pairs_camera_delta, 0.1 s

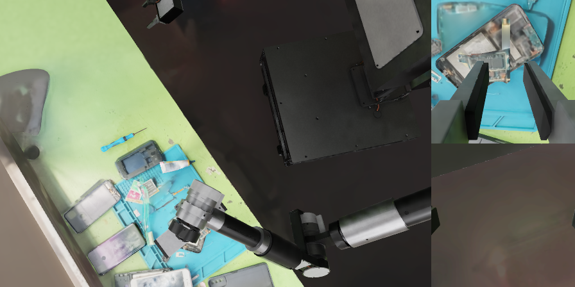R -257 -485 1233, -71 28 64, -22 -96 18, 82. L -49 191 807, 0 18 98, 78 -61 11, 21. Base. Camera 931, 0 -17 -98

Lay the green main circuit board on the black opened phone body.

R: position x=+0 y=+0 z=+0 rotation rx=+0.0 ry=-0.1 rz=+0.1 grip=-1 | L: position x=+1 y=-1 z=-5 rotation rx=+0.0 ry=+0.2 rz=+0.0 grip=-1 | base forward=+0 left=+0 turn_left=+0.0
